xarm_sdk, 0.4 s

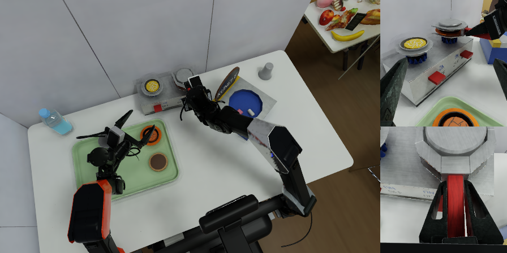R 504 -99 124, 85 3 -52, 3 -100 0, 16. L 437 114 162, 58 -81 5, -81 -58 -1, 93. Camera 91 58 903, 34 -13 -93, -35 -94 0
right.set_servo_cartesian([504.4, -99.3, 123.6, 180.0, -58.4, 1.8])
right.set_gripper_position(144)
left.set_servo_cartesian([436.9, 114.0, 162.3, -11.4, -86.8, 137.0])
left.set_gripper_position(841)

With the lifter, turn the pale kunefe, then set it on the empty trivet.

right.set_servo_cartesian([504.5, -99.3, 133.5, 179.4, -58.5, 2.6])
right.set_gripper_position(2)
left.set_servo_cartesian([434.2, 100.9, 173.3, 66.6, -78.7, 60.3])
left.set_gripper_position(381)
